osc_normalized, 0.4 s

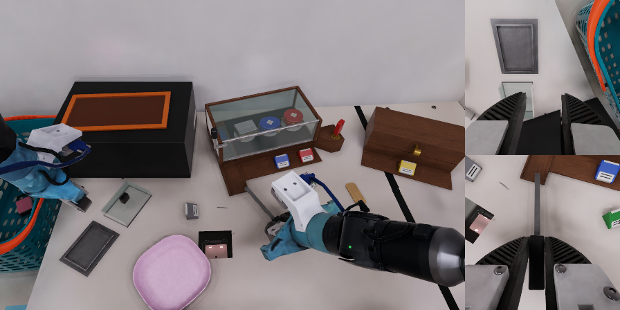R 256 -96 196, 51 28 -81, 51 -86 2, 18. L 311 310 238, 16 -10 -98, 49 87 0, 43. Camera -15 15 752, 63 -4 -77, -6 -100 0

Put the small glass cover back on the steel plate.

[-0.020, -0.033, -0.157, 0.008, -0.005, 0.069, 1.00, 0.000, 0.000, 0.000, 0.000, 0.000, 0.000, 0.13]
